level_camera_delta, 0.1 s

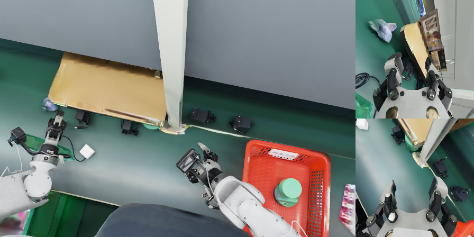R 43 887 110, -52 61 60, 68 -12 72, 89. L -414 908 248, 6 22 97, 43 -88 18, 56. Camera 1004, 0 97 26, 100 0 0

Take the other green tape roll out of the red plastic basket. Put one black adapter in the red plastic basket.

R571484485497506504499 L508500493492519527499
